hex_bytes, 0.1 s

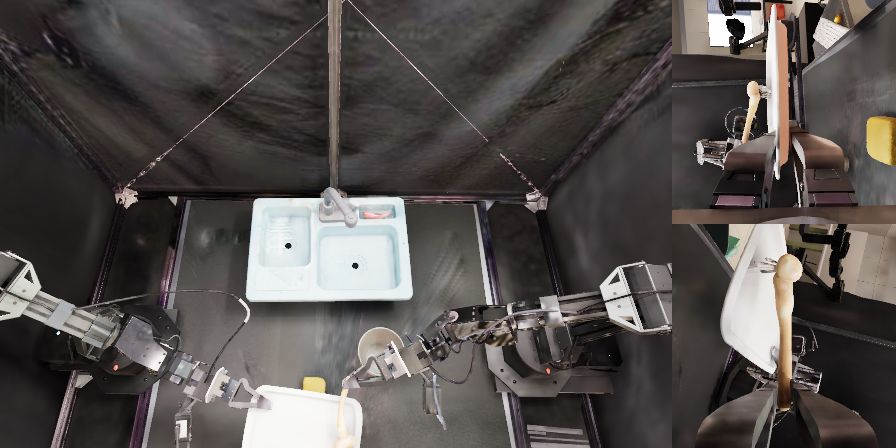R 35 809 76, -87 23 -44, -12 -96 -27, 8. L -117 858 42, 92 19 -35, -18 98 6, 4. Camera 1055, 1 90 44, 100 -1 0

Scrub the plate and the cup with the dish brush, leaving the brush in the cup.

7CB8727B87F87F67D0FFF800800800800800800FFF
